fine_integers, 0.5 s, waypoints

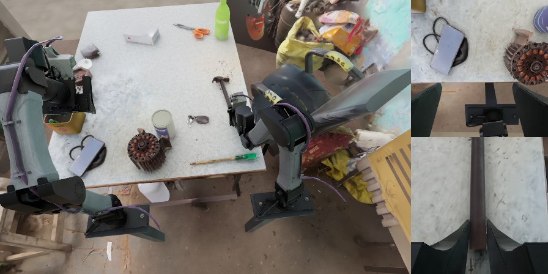R 426 -182 26, 94 11 -31, 13 -99 6, 20. L 277 350 322, 51 1 -86, -3 -100 -3, 87. Camera -158 -12 861, 48 -3 -87, -9 -100 -2
42602,-18203,2631,-25107,-2241,-18247,2014,27733,34950,32237,-30063,613,-8281,8700

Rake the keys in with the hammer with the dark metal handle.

42606,-18175,2762,-26119,-4410,-19217,0,29900,29169,29635,-30180,4532,-8574,8700
